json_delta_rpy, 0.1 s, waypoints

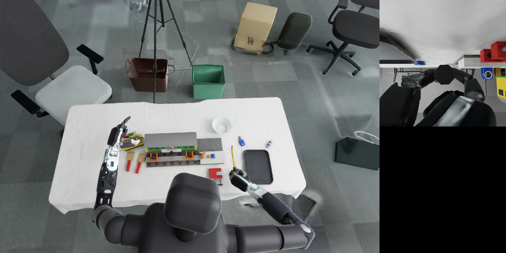R 333 -255 41, 87 14 -48, -15 99 1, 19, tips 17 20 127, 21 70 146, 6 39 86, -11 34 83, -29 33 81. L 457 279 247, 73 -66 -19, 64 56 52, 97, tips -35 -22 121, -43 99 140, -11 34 85, 6 36 82, 22 39 80. Camera -10 -12 1197, 46 2 -89, 7 -100 2

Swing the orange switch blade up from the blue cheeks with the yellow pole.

{"right": {"position": {"x": 4.1, "y": -1.7, "z": -18.0}, "rotation": {"roll": 0.4, "pitch": 0.7, "yaw": -0.2}, "grip": 0.00, "thumb": {"thumb_x": 0.0, "thumb_y": -0.2, "thumb_z": 0.0}, "index": {"index_x": 0.0, "index_y": -0.3, "index_z": -0.1}}}
